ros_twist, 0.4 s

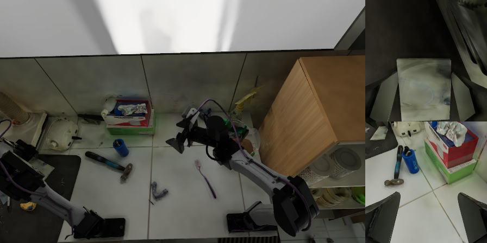R 310 -3 236, 43 89 -16, 89 -45 -12, 87. L 286 689 19, 21 31 -93, 84 -55 0, 80. Camera -91 -28 991, 51 -1 -86, -4 -100 0

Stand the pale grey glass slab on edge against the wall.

right_twist: {linear: {x: -0.032, y: -0.139, z: 0.083}, angular: {x: -0.16, y: -0.03, z: -0.05}}
right_gripper: {position: 0.087}
left_twist: {linear: {x: -0.005, y: -0.017, z: 0.071}, angular: {x: 0.01, y: -0.03, z: -0.02}}
left_gripper: {position: 0.038}
